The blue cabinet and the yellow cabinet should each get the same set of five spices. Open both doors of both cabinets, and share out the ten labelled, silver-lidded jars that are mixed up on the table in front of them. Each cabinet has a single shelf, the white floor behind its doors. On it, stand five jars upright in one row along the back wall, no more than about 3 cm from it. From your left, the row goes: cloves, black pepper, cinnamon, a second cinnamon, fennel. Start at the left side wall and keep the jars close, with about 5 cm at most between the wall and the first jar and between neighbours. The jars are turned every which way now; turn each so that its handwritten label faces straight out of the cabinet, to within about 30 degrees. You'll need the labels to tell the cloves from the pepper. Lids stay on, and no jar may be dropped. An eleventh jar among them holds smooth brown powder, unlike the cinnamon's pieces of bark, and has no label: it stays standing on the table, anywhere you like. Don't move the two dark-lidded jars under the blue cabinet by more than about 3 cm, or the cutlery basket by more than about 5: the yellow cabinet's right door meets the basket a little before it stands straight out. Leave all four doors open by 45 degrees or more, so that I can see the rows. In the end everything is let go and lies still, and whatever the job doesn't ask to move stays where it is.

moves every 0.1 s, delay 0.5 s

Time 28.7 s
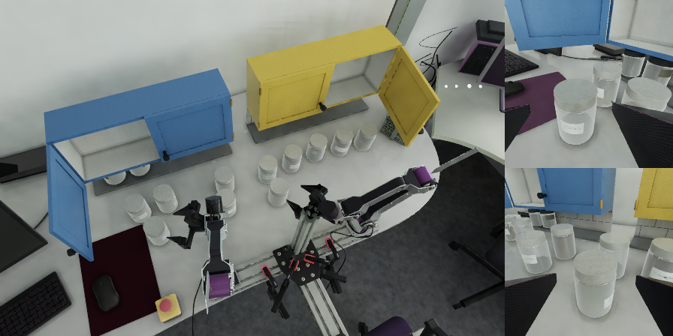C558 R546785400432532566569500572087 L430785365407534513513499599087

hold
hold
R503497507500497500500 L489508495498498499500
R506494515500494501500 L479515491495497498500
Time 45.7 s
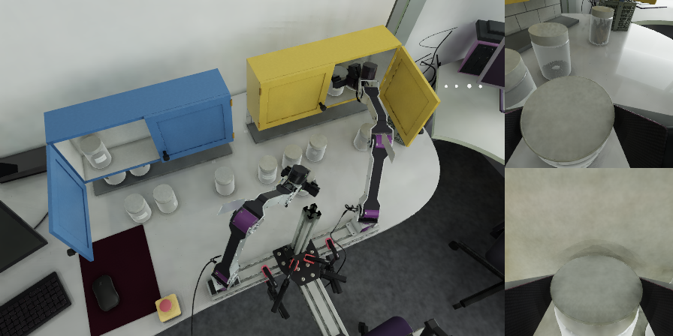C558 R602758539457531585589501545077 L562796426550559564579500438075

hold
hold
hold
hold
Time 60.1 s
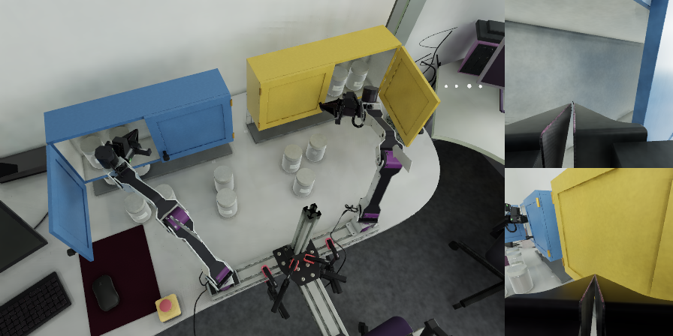C558 R580752490409513539540505592000 L398742445525507597597499475000

R470491532504488501500 L523505508501506500500
R465493520502489500500 L522503507
R472493504501494500500 L516501493
R478491492 L511497479
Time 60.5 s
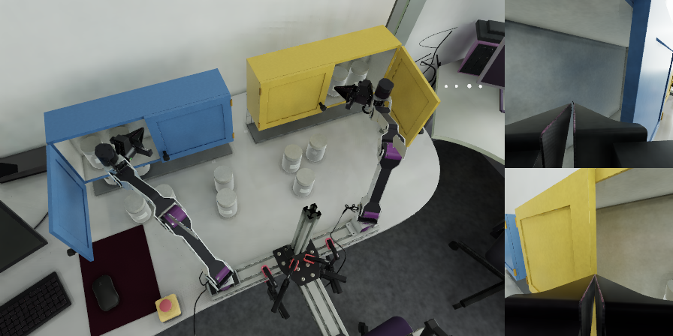C558 R592746509413500549549502587000 L404743447540503592592498460000

R496490480501500500500 L511498468
R509490472 L513499465
R517491465 L517500461
R517491460 L520501458
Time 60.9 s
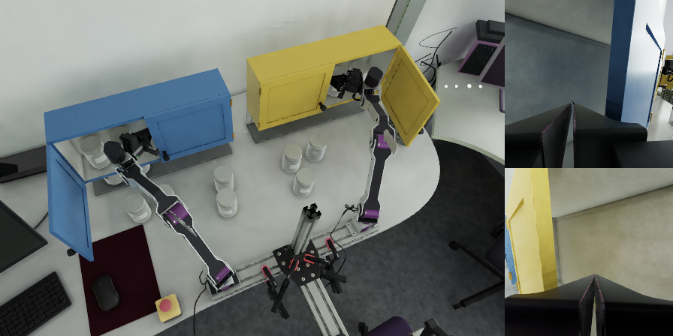C558 R581746518408499539539502592000 L411745449545502590590497456000

R515493451 L527503454
R514495445 L533505451
R509497437501498500500 L541506452
R505500432 L545506454500501500500
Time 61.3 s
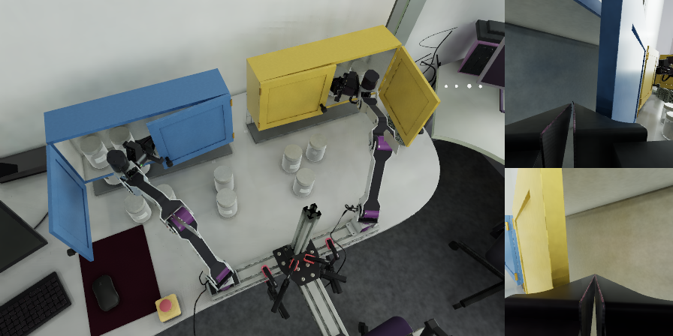C558 R579747512408499538538503592000 L416745439545502589589497455000

R499501429502498500500 L550506458
R494502428502497500500 L552506461501502501500
R487503429501497500500 L555506465
R483502430 L557506469
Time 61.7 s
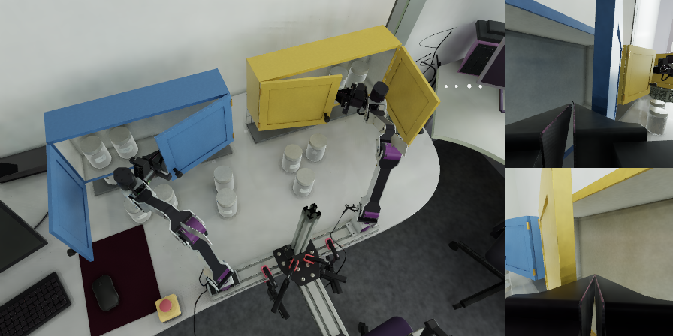C558 R585747492408499538538503592000 L427747420544502590590497456000

R476502430502497500500 L561506473501502501500
R472502430503497500500 L564506475502503501500
R467503431503496500500 L567506479502504501500
R464503432503495500500 L568507482502504502500
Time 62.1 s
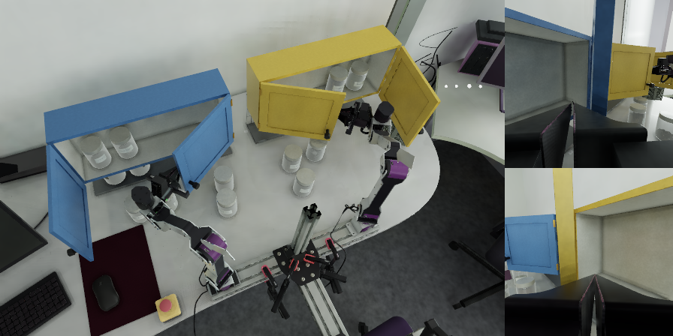C558 R583750467407499537537502593000 L445749405545502589589498455000

R460504435502494501500 L569507486500505501500
R457504437502494501500 L570508488500505500500
R457506444500494500500 L565508493500505500500
R458507449500494500500 L561510495499506500500
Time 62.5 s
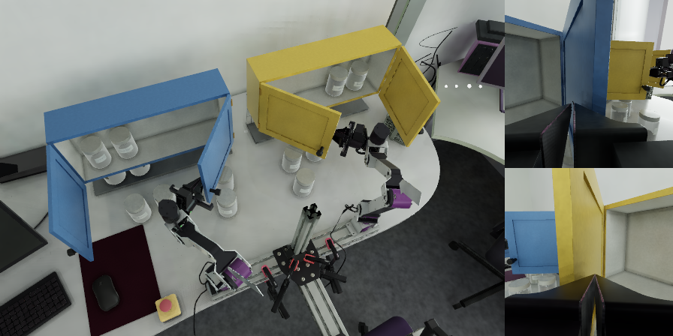C558 R574752446407498536536501593000 L465751398546501589589498454000

R461506460500496500500 L551511500498504500500
R463507466500497500500 L545512503498502500500
R474501481501500501500 L530508506499500500500
R483498491501501501500 L518507506499500500500
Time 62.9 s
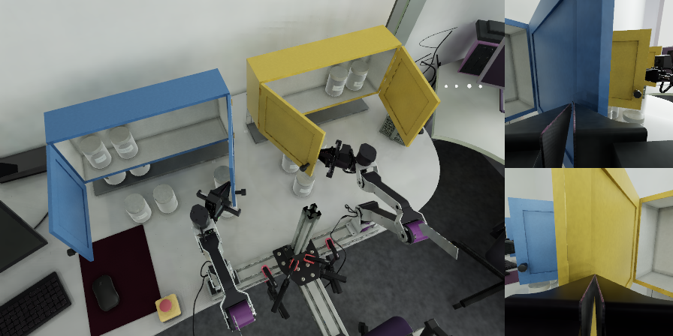C558 R558755426406498535535501594000 L488754394546501589589499454000

R492496498 L506505505
R496495498 L503505502
R499494499 L501503501
R499493499 L501503500
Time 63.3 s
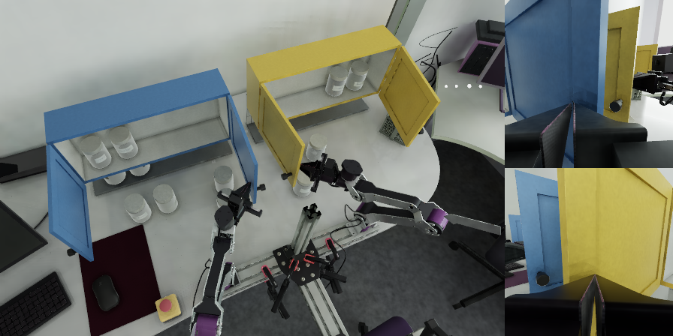C558 R544758414407499535535501593000 L504756395546501589589499454000

R499493499 L501503500
R499493499 L500502501
R500494499 L500502501
R500495499
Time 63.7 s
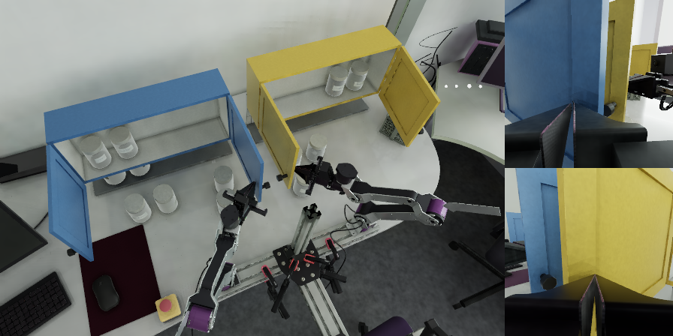C558 R541759413407499537537501593000 L507757396545501589589499455000

R500497500
R500498500
hold
hold
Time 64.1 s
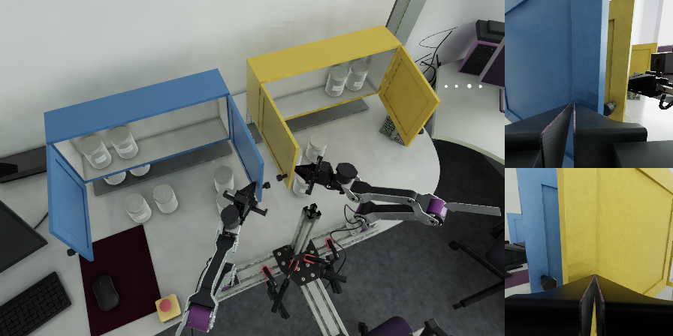C558 R541758413407499537537500593000 L507757396546502589589499454000

R515499508500502501500 L483499496500498500500
R530498516501503501500 L466498492501496500500
R534500513501504500500 L463497489502495500500
R530504503501503499500 L471497487502497501500
R517512486499504496500 L489503492499496502500
R508518478497508494500 L500507498498492502500
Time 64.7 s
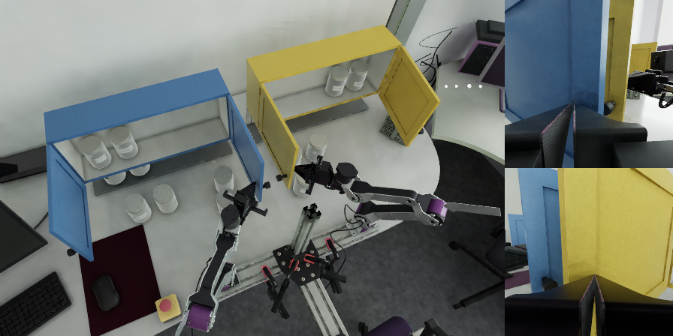C558 R541757413406497535535500594000 L507758396547502588588498453000

R504523472496509493500 L505516495495487502500
R507525477495511493500 L503524491492482502500
R510529482494513492540 L501528486490481502540
R511530486494515491540 L500529485490482502540
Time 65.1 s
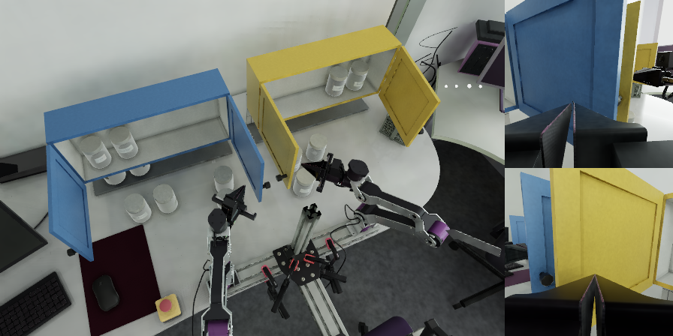C558 R551757415408498539539499592000 L497758392544502590590499456000

R514532490493518491540 L495530485489479501540
R516533493493521491540 L492531485488477500540
R517531497495520491540 L492532486488478501540
R516528499496518490530 L490529487489478502531
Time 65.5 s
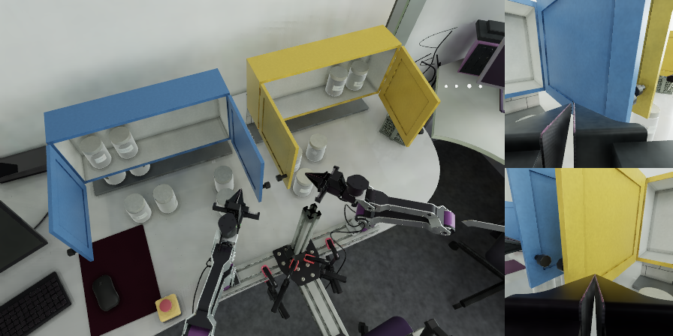C558 R556766408420511559559502581010 L494767391516514598599498484009

R516522502498515490514 L491523490490484503515
R513515502500511490500 L492516493492489504505
R507507502501505494500 L495507497496494502500
R502502501502501496500 L499502499498499502500
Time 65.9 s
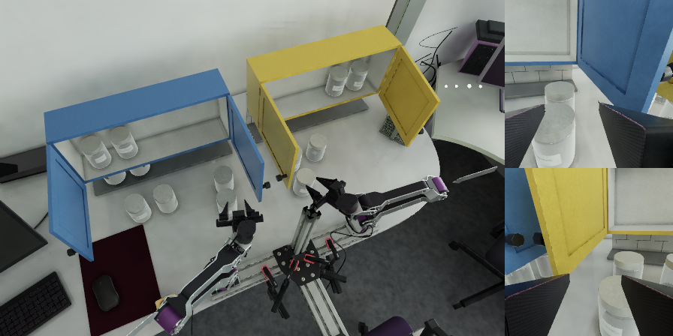C558 R563778406441524577580508559074 L489778385482527595598494520073

hold
hold
hold
R502506509502502497500 L492505505499500502500
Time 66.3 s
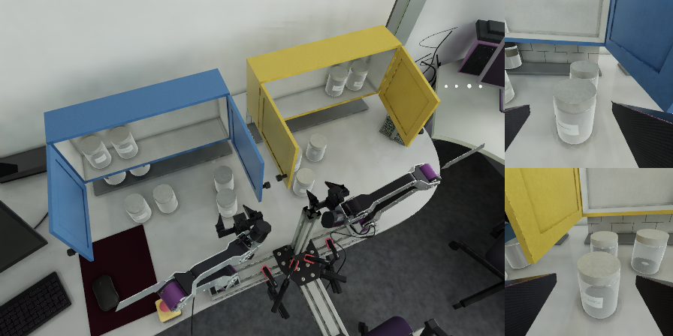C558 R568785407457533584590502544087 L485785382466536587593498537087

R504511518502503495500 L484511509498501503500
R502515523500504498500 L481514514499501501500
R498515523499503501500 L484515517500502500500
R496514520 L488513518500502500500
R496513518 L490514517
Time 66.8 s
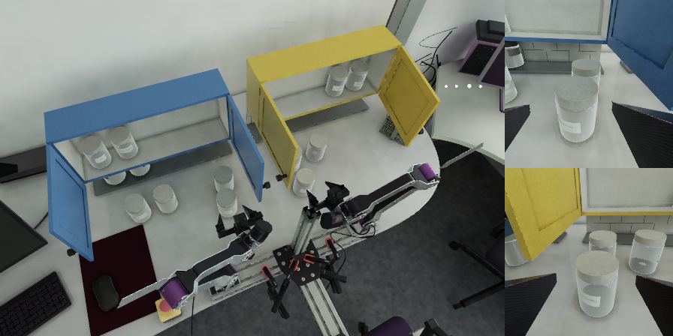C558 R568785408458532585589498545087 L485786383467536587594501535087

R495514517 L491512518499499500500
R495514518 L492511520
R495515519500500498500 L491511520500499500500
R495515519 L492511521
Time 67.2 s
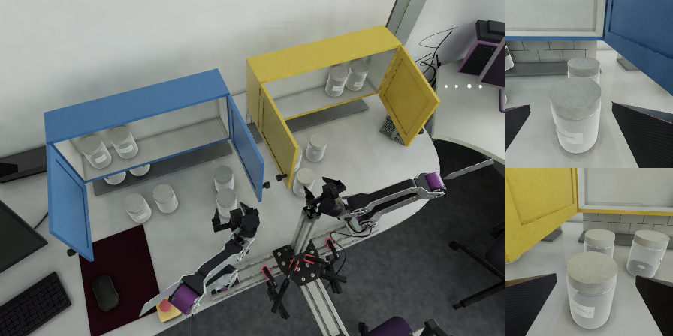C558 R567788415460532586590497543087 L482789389471536589595501530087

R493511516500500500500 L494509517501499501500
R490507513501500502500 L496506515502500500500
R494504508 L498503509
R500505503 L497502504
